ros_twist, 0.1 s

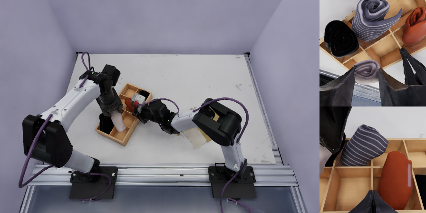R 281 143 62, 40 86 -32, 91 -43 0, 3. L 255 222 129, 15 11 -98, 49 -87 -2, 37. Camera -99 12 860, 46 0 -89, 0 -100 0

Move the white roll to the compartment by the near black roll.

right_twist: {linear: {x: 0.000, y: 0.000, z: 0.000}, angular: {x: 0.00, y: 0.00, z: 0.00}}
right_gripper: {position: 0.000}
left_twist: {linear: {x: -0.044, y: 0.004, z: -0.115}, angular: {x: 0.00, y: 0.00, z: 0.00}}
left_gripper: {position: 0.000}
